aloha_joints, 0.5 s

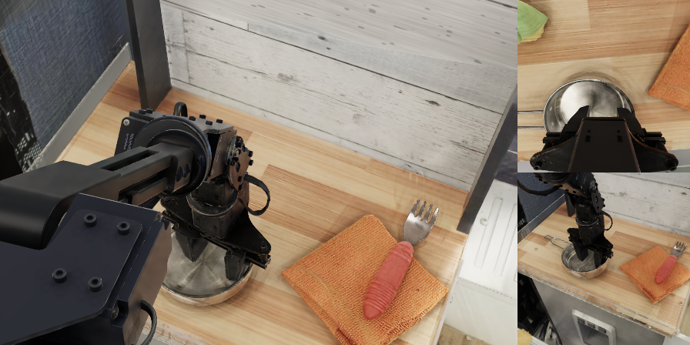R joints 10 9 35 4 44 11, 264 43 25, 0 0 -100, -8 -100 0, 34. Camera 0 -118 600, 51 24 -83, 42 -91 0
[0.176, 0.154, 0.607, 0.064, 0.770, 0.188, 0.60]

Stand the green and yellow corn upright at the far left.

[0.132, 0.134, 0.628, 0.068, 0.749, 0.152, 0.58]
